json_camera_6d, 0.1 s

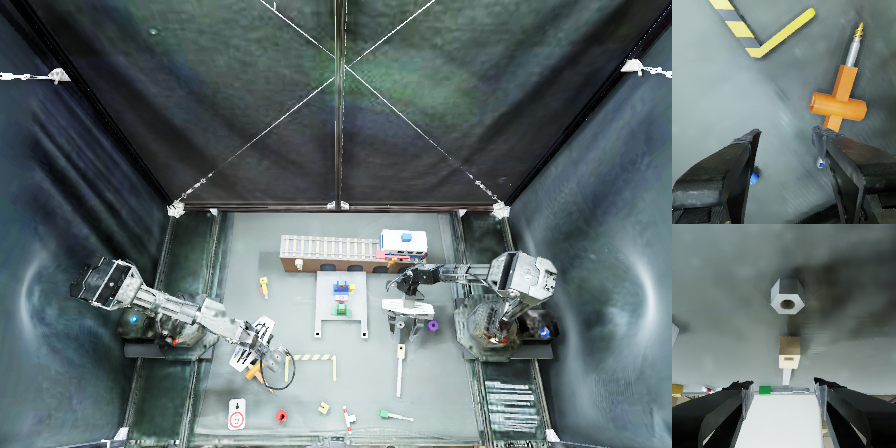R 200 339 1136, -9 92 38, 99 11 -3, 46. L -214 366 1096, 16 51 85, -54 76 -36, 38. Camera 1228, 0 -44 -90
{"right": {"position": [0.200, 0.339, 1.136], "rotation": [0.067, -0.377, 0.924, 0.994, 0.108, -0.027], "gripper": 0.046}, "left": {"position": [-0.214, 0.366, 1.096], "rotation": [0.825, 0.402, -0.396, -0.542, 0.761, -0.357], "gripper": 0.038}}

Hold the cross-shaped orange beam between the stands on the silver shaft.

{"right": {"position": [0.202, 0.344, 1.138], "rotation": [0.095, -0.361, 0.928, 0.992, 0.111, -0.058], "gripper": 0.045}, "left": {"position": [-0.226, 0.381, 1.087], "rotation": [0.790, 0.540, -0.289, -0.612, 0.708, -0.352], "gripper": 0.038}}
